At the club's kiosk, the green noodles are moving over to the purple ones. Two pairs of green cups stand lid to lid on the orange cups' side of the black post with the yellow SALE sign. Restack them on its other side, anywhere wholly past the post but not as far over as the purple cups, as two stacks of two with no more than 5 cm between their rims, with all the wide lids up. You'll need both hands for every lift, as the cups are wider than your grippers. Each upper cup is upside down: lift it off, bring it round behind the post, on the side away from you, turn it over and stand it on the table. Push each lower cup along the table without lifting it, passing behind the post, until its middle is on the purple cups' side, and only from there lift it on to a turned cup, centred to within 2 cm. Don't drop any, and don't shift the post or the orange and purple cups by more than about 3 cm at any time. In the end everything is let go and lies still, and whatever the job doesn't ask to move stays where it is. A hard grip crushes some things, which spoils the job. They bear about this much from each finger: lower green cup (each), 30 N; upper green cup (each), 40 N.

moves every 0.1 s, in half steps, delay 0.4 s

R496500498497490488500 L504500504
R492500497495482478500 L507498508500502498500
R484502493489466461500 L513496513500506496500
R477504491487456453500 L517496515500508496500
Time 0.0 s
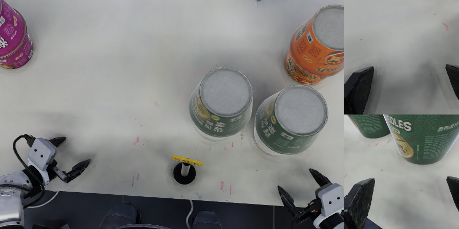C574 R568734281455538581589511544080e558696213 L444740298566547558572482433080e428701230

R471508486486446445500 L521496517500508496495
R469508482488442443500 L521494519500508494495
R467508480490436443500 L525494522500508494486
R467508480492434442500 L527494522500508494488
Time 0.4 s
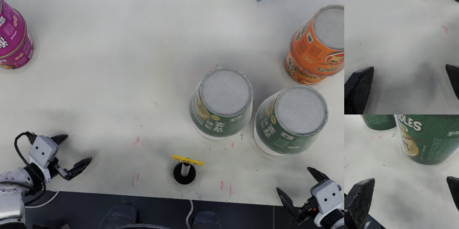C574 R567734280451548573583501555080e560694213 L446739299568546557570481431080e428701232

R465508480497432446500 L531494522500508494482
R463506480499432448500 L534492524499510492488
R463502484503430450494 L538492526501510492483
R463500488507428451494 L538490526501510492488
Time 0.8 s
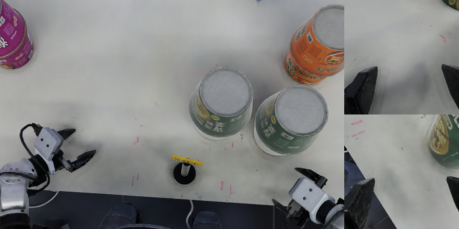C574 R562735277450572547551480584080e565688213 L450738304572543554566479428065e429702237

R466492502515428453494 L542490525502510494482
R469486512521428455500 L542488527502510494487
R471478524527430454500 L546486529504512494481
R472474532529432456500 L548484529504512494487
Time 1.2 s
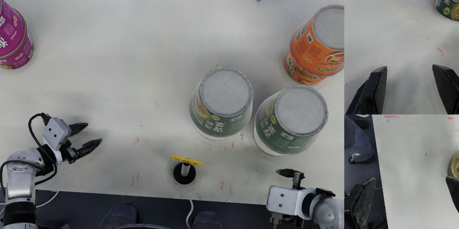C574 R555735274458586528505471596075e568684215 L456736308577539551561477425044e431703242

R472470536531432456495 L552480531506512496483
R472470534533432458495 L556478532506514496489
R470468532533432458500 L560474534508514495485
R468468530533432460500 L562474534508514497490
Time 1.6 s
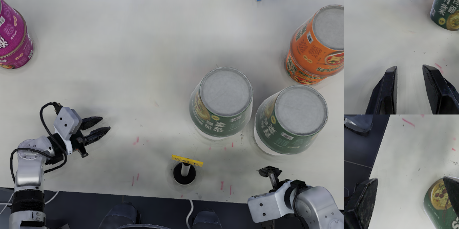C574 R550731278471592527458463583072e571681219 L463734314581535547556477421020e433704248

R466466528533432460500 L566472532508516497500
R465466524531430460500 L566470532510516499500
R465466522531430458500 L566470530510516501500
R465468518531430458500 L566468530512516503500
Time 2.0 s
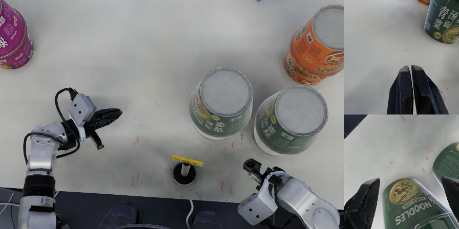C574 R544725285481591536421464550068e572679225 L472730319585531542550479416000e437703255

R469470514529432456500 L568466530514516505500
R473470512529432454500 L568464528514516505500
R481472511527434450500 L570462526519518509500
R489476513525438448500 L570460526521518509500
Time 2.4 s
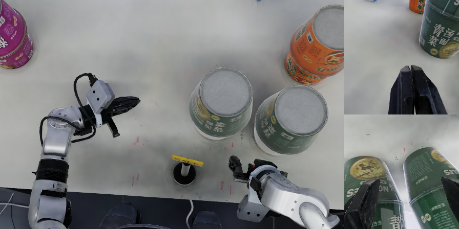C574 R537718289485587547402480506068e573677231 L483725325589528537542483411000e442702263

R499478514524440444500 L574456523525520512500
R505482514522442440500 L576454521525520512500
R520480527522452438500 L575448519529520514500
R529478540524464438500 L573444517533520512500
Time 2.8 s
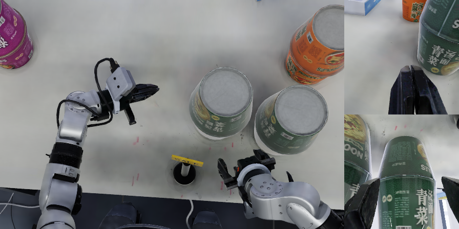C574 R532712291487582556407509465068e573675238 L494719330591528531534493406000e447698270

R533482550521480451500 L563450508533520512500
R532484556520490461500 L554458501529520510500
R525492540513498477500 L534472498518514507500
R516494523507502490500e499490508 L522480499510508503500
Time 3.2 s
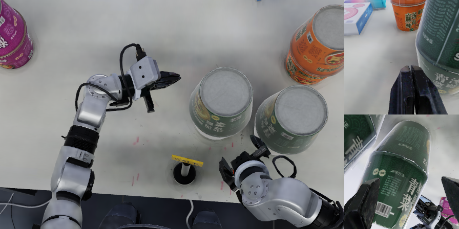C574 R533708295495576565431544443068e572673245 L506712334592531525523510403000e453693276

R509496509504502496500e502486500 L512484499506504500500
R503494508 L512482499506504500500
R501494508 L512482499506504500500
R503492510 L512484499506504500500
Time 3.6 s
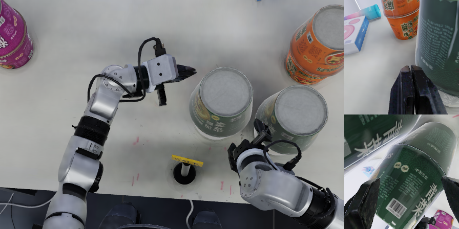C574 R537707301504571570443559443068e571673250 L511708334592532522516520403000e457690279

R503492508 L508486499
R502496506 L506490500
R500498504 L504494500
hold
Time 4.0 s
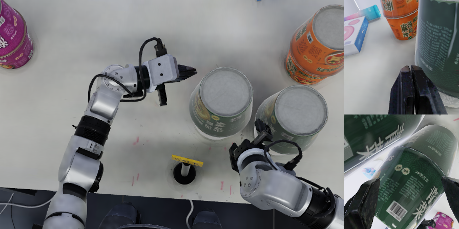C574 R537707301504571570443559443068e571672250 L512708334592532522515521403000e457690279

hold
hold
hold
R497504510504494494500 L503506488510510505500
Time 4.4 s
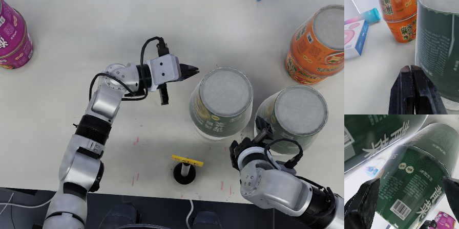C574 R537706302505570571443560445068e571672250 L513706334593531521514523404000e457690279

R491510521505490486500 L506510476523522511500
R490508525505490488500 L512508473523524509500
R489506521504494494500e495488516 L511506477516516505500
R493498516504498500500e499476510 L515500479508512499500
R485494517504498504500 L519494477506512498500
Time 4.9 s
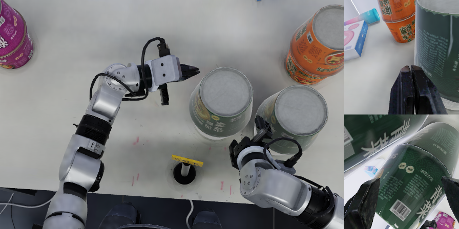C574 R537707303504569572444562444068e571672251 L513706333593532519511526404000e457690279

R481492515504498506500 L522494473504514496500
R475486520508496507500 L528490466504518496500
R477478518509496509500e499482508 L528484468508518493500
R479470515511494509500e502472504 L528476468511520491500
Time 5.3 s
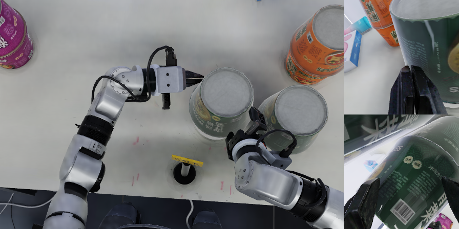C574 R535707308505566575449566445068e569671254 L516707329593533513501535406000e458690279

R477456512509492511500 L524460470517520487500
R472446508509490515500 L518450473519520485500
R470454508509490515500 L518458473513518487500
R471466510511492513500 L518472475507516490500
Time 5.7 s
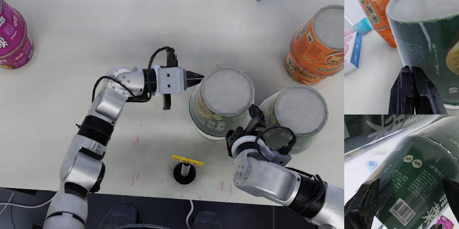C574 R536706309506566575450567445068e569669255 L516706329594532513500538408000e458690279

R471476512511494511500 L519482477504514494500
R471478512509494511500 L519484477504514494500
R473478512509494511500 L518486475502512494500
R473478512509494511500 L518488475502512494500
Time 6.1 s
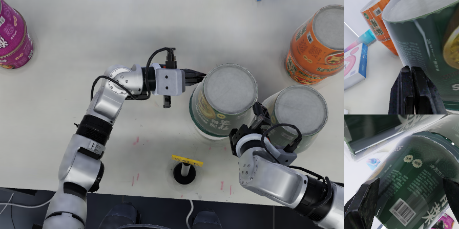C574 R536702308504566575450566444068e570664254 L516701329595528512499545411000e457690279

R473480512509494511500 L518486475502512494500
R473480512509494511500 L521488477502512494500
R473480512509494511500 L521488477502512494500
R473480512509494511500 L521490477502512494500
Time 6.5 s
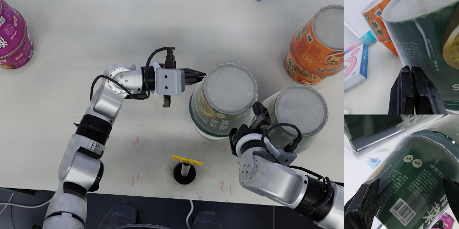C574 R536702309504566575450566444068e570664254 L516701329595527512498545411000e457689279

R473480512511494511500 L521490477502512494500
R461464511507490518500 L504474472506516494500
R448448509505484522500 L488458469511518491500
R422430505498476534500 L458440463509522487500
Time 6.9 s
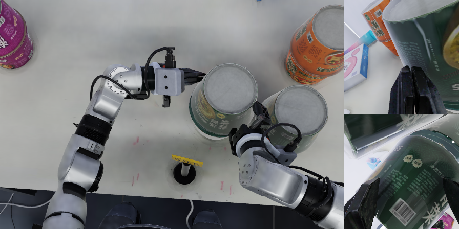C574 R536702309504566575450566444068e570664254 L516701329595527512499545411000e456690279

R406424500493472543500 L437436458505524486500
R386418497484470555500 L419430455495520480500
R379414494478472562500 L409428454484514475500
R381416490472476568500 L411434454472510470500
R387420487468480568500 L419438451466510466500
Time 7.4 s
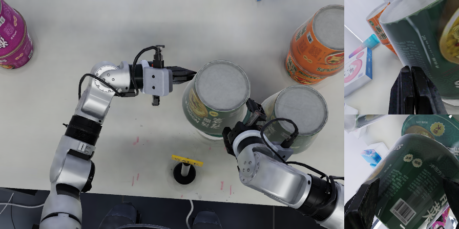C574 R528695308489569572448558437068e569661255 L508694327597524509496550413000e450690278

R399428482462484569500 L428450446458508469500
R405430480460488567500 L434458442456508471500e439498458
R420436477456494565500 L448468435454512473500e441496456
R428440477454498563500 L456472435452514473500
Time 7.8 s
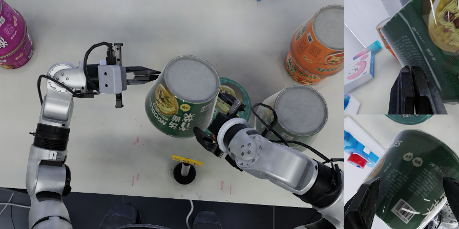C574 R511685305460573555444527422068e566658260 L490684323599512507502538407000e439690273

R442452476450502559500 L468480434448518473500
R444452478450504557500 L468476432450518475500
R450460477445506556500 L472476432452520475500
R455464479443508554500 L474476432452520475500
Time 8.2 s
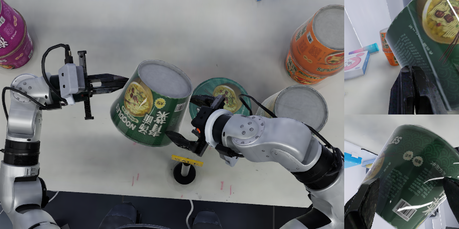C574 R501679301438570535444491417068e563658264 L479681317600502509509514401000e431690267

R455466483441512552500 L474474436452520475500
R455466485441514550500 L472474440452518475500e470480466
R455470489439518548500 L470476444450518473500e472478466
R455474491439518546500 L470476446450516473500
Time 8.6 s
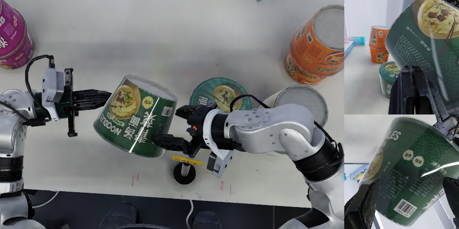C574 R494675295420558514450448430068e563660264 L471681309599494509508477403000e424689260

R455480493436518540500 L471478452450512471500
R454480495436520540500 L467476456450510471500
R450484497434522536500 L463476460452508471500
R448488497434522536500 L462476462452506471500
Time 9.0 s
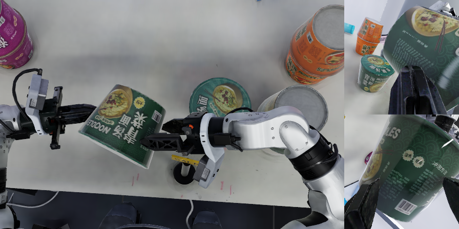C574 R489674292409542504460419458068e564664263 L465682303599489511504448415000e419686254

R444492498434524532500e484546507 L458480465452502471500
R444496498432526530500e480550507 L458482467452500473500
R442502500434528526500 L456486469452496477500
R442506502435530524500 L454488471455494479500
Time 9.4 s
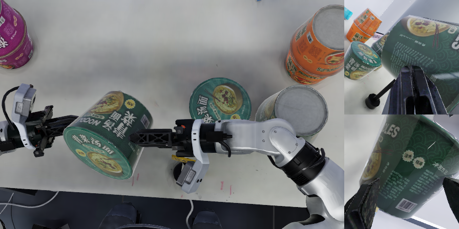C574 R482675290404528502472404494068e564669263 L458683299597485518501425434000e416683249

R440520502435534520500 L450498473455490483500
R438530502435538518500 L448504475457486487500
R438548500437540516500 L446518475458484495500
R438562500439544512500 L444528478458480499500
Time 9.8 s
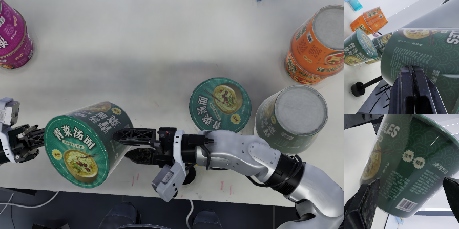C574 R473677288402517506486407533068e560677264 L449686296594487531501409459000e414679244

R444584500442542506500 L448550477458480503500
R450604501444542500500 L452566477458480507500
R460618507451534493500 L465578480464484508500
R465626510455526487500 L473586482469486510500
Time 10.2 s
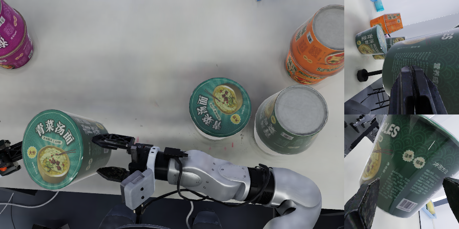C574 R462684285402511519504425566068e552687265 L439694293589501546509402485000e413676240

R469622512461518486500 L483586487477490510500
R466610508465510488500e456534471 L489584489478492507500
R466580498474502494500 L499570488482494503500
R455540485482492503500 L499566486484494505500
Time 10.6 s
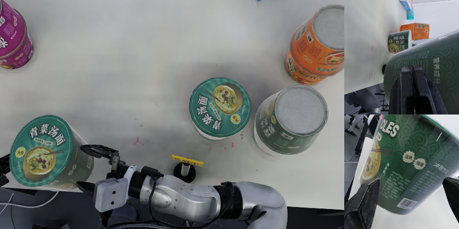C574 R454701284407519533519449584068e541698262 L430710291580525555524403508000e413676240

R455494479493488512500 L501538488490496501500
R458470475499488518500 L503518488494498496500
R460452471501486522500 L505504488495500492500
R460448471503486522500 L505500490495500492500
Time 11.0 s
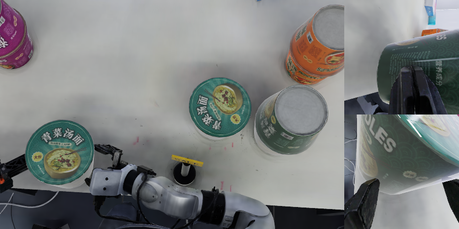C574 R455725289417540538522462590068e536702258 L428723291575536555532407517000e414681241

R460448473503488522500 L505500490495498492500
R460448473503488522500 L505500488495498492500
R460448473503488522500 L507498490495498492500
R460446473503488522500 L507498490495498490500
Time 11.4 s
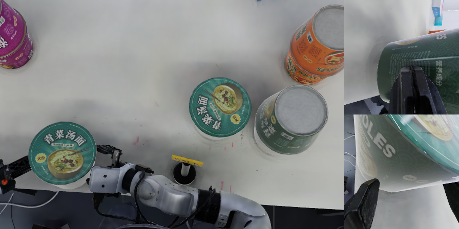C574 R455728289417543537522463591068e535703258 L427725291574538555534408518000e415682242

R460446473503488522500 L505498490495498490500
R454458473511484519500 L503510484495494490500
R448470473519480515500 L503522478495490490500
R448476473523478511500 L500528476497490492500
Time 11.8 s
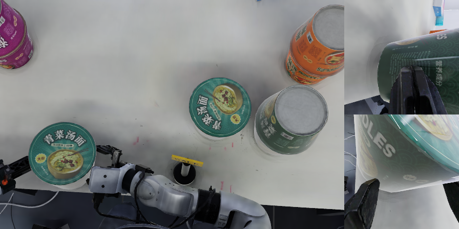C574 R455728289417543537521464591068e535703258 L427725291574539555535408518000e415682242

R448472471523478513500 L503526480497492492500
R450462469517480517500 L503518484496494494500
R452460465509482519500 L503516482494498494500
R452454465505484520500 L505508484496498494500
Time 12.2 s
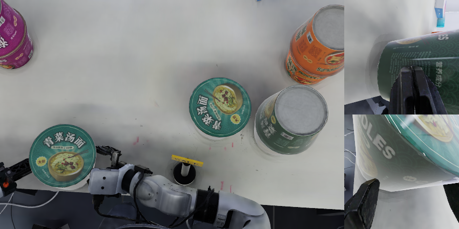C574 R454731289418544537518459589068e535703258 L427728289572540556535408519000e415683241

R452450467503484522500 L505506486495498492500
R466460474501488518500 L495506486494496496500
R481470483501492512500 L485508485492492499500
R487474487501494510500 L481508485492492499500
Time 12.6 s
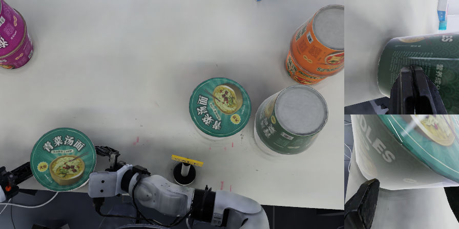C574 R454734290419545537513452587068e534702259 L426731288571540558535409520000e416685240

R491480491501496508500 L479508487494494500500
R506494498500498504500 L477512491496496506500
R520506501500500498500 L478514493497500512500
R534504502500502500500 L468508500499498516500
